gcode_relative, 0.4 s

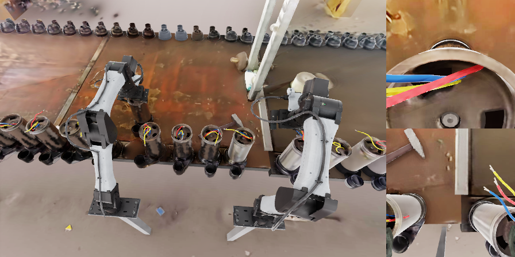R 278 -356 304, 47 0 -88, 1 -100 1, 98. L 465 280 175, 25 0 -97, -1 -100 0, 92. Camera -182 -42 903, 56 4 -82, 7 -100 0

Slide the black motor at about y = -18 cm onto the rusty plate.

T2 G91 G1 X-3.1 Y0.8 Z-2.2 A0.1 B1.3 C0.1 S50.5
